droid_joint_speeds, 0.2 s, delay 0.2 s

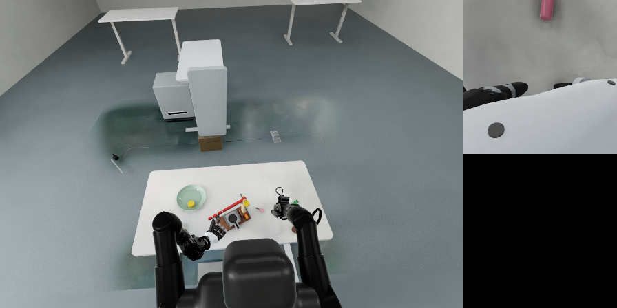R joints 107 -2 -76 73 8 -7 -20, 463 -253 85, -7 29 -96, 86 -47 -20, 27, tips -26 117 185, -32 169 206, -38 125 157, -59 130 148, -79 136 140. L joints -108 12 59 -118 -127 -31 -26, 397 102 186, 94 -35 6, 3 -9 -99, 35, tips 10 114 197, 11 182 203, 23 127 151, 45 133 146, 66 138 140. Camera -45 34 1238, 65 -2 -76, -5 -100 -2

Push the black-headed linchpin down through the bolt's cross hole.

[-0.08, 0.11, -0.08, 0.02, -0.10, -0.19, -0.02, 0.66, 0.000, 0.000, 0.000, 0.000, 0.000, 0.000, 0.000, 0.000, 0.000, 0.000, 0.000, 0.000, 0.000, 0.000, 0.000, 0.00, 0.00, 0.00, 0.00, 0.00, 0.00, 0.00, 0.57, 0.000, 0.000, 0.000, 0.000, 0.000, 0.000, 0.000, 0.000, 0.000, 0.000, 0.000, 0.000, 0.000, 0.000, 0.000]
